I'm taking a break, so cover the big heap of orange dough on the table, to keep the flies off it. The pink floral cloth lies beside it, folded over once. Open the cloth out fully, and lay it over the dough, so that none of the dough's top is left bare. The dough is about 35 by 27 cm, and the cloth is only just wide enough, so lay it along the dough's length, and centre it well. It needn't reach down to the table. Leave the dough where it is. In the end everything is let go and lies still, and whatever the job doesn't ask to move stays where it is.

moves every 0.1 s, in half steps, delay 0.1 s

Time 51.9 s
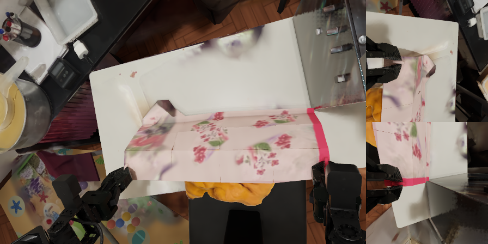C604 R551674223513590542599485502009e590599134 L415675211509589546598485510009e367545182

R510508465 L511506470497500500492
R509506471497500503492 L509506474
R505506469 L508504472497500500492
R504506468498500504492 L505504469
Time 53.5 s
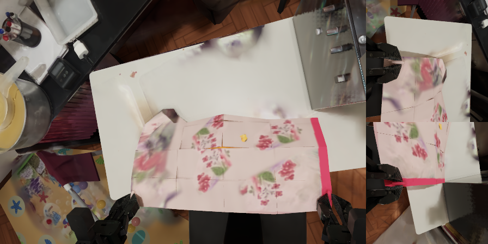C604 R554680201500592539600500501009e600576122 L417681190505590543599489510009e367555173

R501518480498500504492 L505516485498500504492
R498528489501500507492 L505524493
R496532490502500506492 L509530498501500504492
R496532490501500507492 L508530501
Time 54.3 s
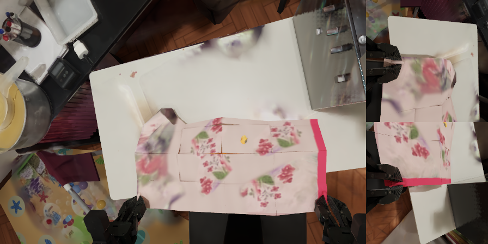C604 R553689200493590543600507501009e600576121 L418691187499590543599496510009e370565166

R489530494 L512524505504502502492
R488532495501502504492 L514528504
R486530496e478516493 L514528504503500500492
R486528493503500503493 L515526505503500500492
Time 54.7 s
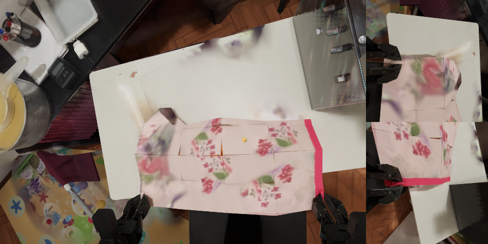C604 R553695199492590544600509500009e598578121 L419696187498590544599498510009e371570162

R488526495 L514524504
R486526493 L514522507503500500492
R490518495 L511514506
R488516495500500503492 L512512505
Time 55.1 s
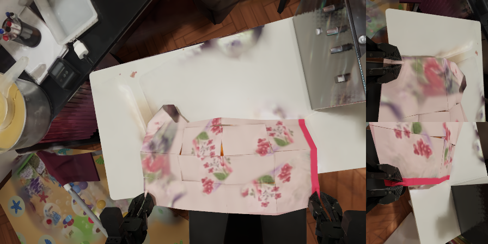C604 R551700199492589545600509501009e595582121 L420701187497589545600498510009e374575159

R488516495 L512512505503500500492
R486518493500500503492 L514514507
R486516493 L512514505
R486516493501500502492 L511512506503502500492
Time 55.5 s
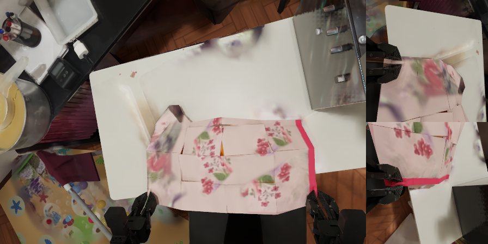C604 R550702199492589546600509501009e594583121 L421703188496589546599499510009e375577158

R488514495 L512510505
R488514492 L511510504
R489512494 L511508504
R489510494 L511508504
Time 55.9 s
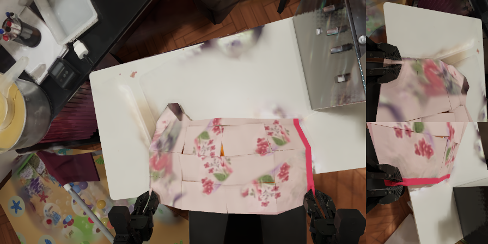C604 R549704199492588547600509501009e592585121 L422705188496588547600499509009e376580157

R489510494 L511506504501500502492
R489510494500500503492 L511506504
R489508496 L511506504
R489508496 L510506505
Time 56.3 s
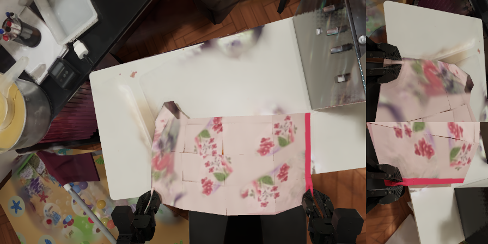C604 R549706199491588547600509501009e591586121 L423707188495588547600501510009e377582156

R489508496 L510506505
R489508496 L511506504
R490508495501500502492 L511508504
R490510495e485504495 L511508504
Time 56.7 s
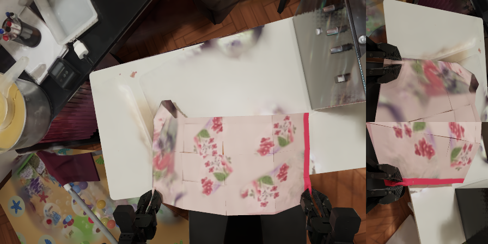C604 R548708199491587548600509501009e590587121 L424708188495588547600501510009e378583155

R489510494 L510506505e509508486
R490508495 L510506505502500499492e507506486
R493506495 L507502499
R493504495 L506500498
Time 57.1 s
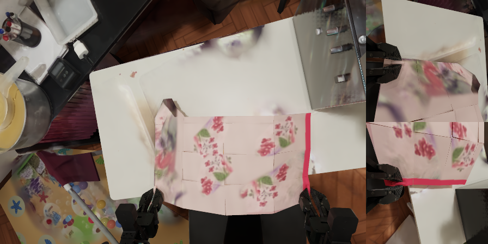C604 R547709199491587548600509501009e588588121 L424709189495588548599500510009e379584154

R493502495 L507500499
R493502495 L507500499
R493502495 L507500499
R495502497 L504500499
R495500497 L504500499
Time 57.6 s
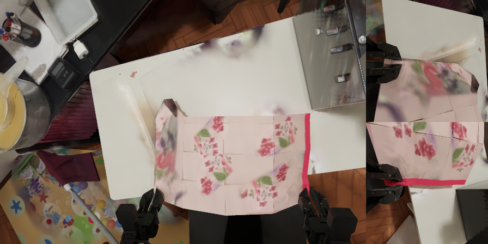C604 R547709199491587548600510501009e588588121 L424709189495588548599500510009e379584154

R497500497 L504500499
hold
hold
hold
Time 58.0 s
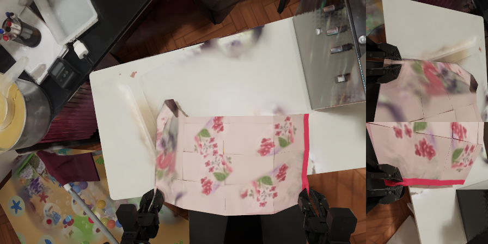C604 R547709199491587548600510501009e588588121 L425709188495588548600500510009e379584154

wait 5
R497502497 L503500497
R495504494 L506502495
R493506492 L505504493
R495504494 L503504492
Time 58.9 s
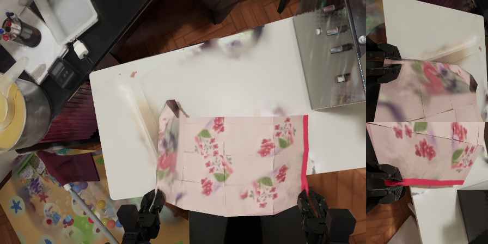C604 R546710197491588547600510501009e588588121 L426710188496588548600500510009e380584153

R496504495 L502504493
R496504495 L503504495
R496504495 L503504495
R495504497 L503504495503500500492
